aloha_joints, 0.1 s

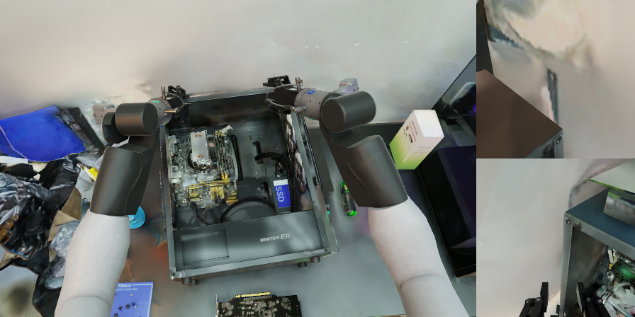R joints 49 17 -25 -80 133 -8 -65, 658 -76 286, 70 44 -57, -61 -5 -79, 33. L joints -50 13 22 -71 -128 -10 62, 687 129 240, 72 -30 -62, 66 3 75, 12. Camera 138 32 878, 50 -3 -86, -6 -100 0
[-0.871, 0.235, 0.390, -1.240, -2.225, -0.172, 1.074, 0.18, 0.849, 0.299, -0.429, -1.403, 2.326, -0.131, -1.133, 0.47]

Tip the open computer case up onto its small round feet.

[-0.888, 0.233, 0.379, -1.252, -2.229, -0.171, 1.063, 0.00, 0.849, 0.299, -0.429, -1.403, 2.326, -0.131, -1.133, 0.45]
